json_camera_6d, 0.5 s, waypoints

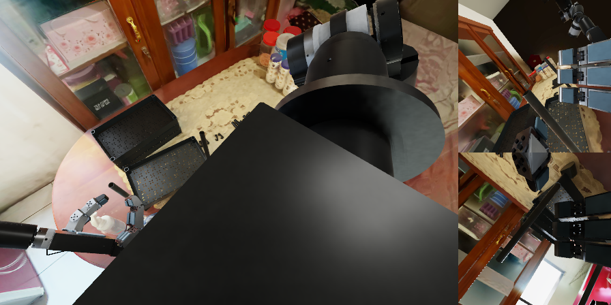R -26 69 779, -41 -80 43, 91 -36 21, 37, tips -111 -65 131, -107 -109 131, -81 -126 130, -58 -144 123. L -324 133 622, 9 -88 46, 100 8 -4, 49, tips -111 63 133, -114 119 133, -89 138 133, -65 156 125. Base. Head -52 62. Camera 875, 0 -46 -89
{"right": {"position": [-0.026, 0.069, 0.779], "rotation": [0.017, -0.476, -0.879, 0.910, -0.357, 0.211], "gripper": 0.037, "thumb": [-0.111, -0.065, 0.131], "index": [-0.107, -0.109, 0.131], "middle": [-0.081, -0.126, 0.130], "ring": [-0.058, -0.144, 0.123]}, "left": {"position": [-0.324, 0.133, 0.622], "rotation": [0.001, -0.467, -0.884, 0.996, 0.082, -0.042], "gripper": 0.049, "thumb": [-0.111, 0.063, 0.133], "index": [-0.114, 0.119, 0.133], "middle": [-0.089, 0.138, 0.133], "ring": [-0.065, 0.156, 0.125]}, "base": [0.000, 0.000, 0.000], "head": [-0.911, 1.083]}

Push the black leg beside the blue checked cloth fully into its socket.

{"right": {"position": [-0.027, 0.069, 0.779], "rotation": [0.016, -0.476, -0.879, 0.910, -0.357, 0.210], "gripper": 0.036, "thumb": [-0.111, -0.065, 0.131], "index": [-0.106, -0.108, 0.131], "middle": [-0.081, -0.126, 0.130], "ring": [-0.058, -0.144, 0.123]}, "left": {"position": [-0.327, 0.147, 0.611], "rotation": [0.001, -0.466, -0.885, 0.996, 0.082, -0.042], "gripper": 0.048, "thumb": [-0.111, 0.063, 0.133], "index": [-0.113, 0.119, 0.133], "middle": [-0.089, 0.138, 0.133], "ring": [-0.065, 0.155, 0.125]}, "base": [0.000, 0.000, 0.001], "head": [-0.910, 1.082]}
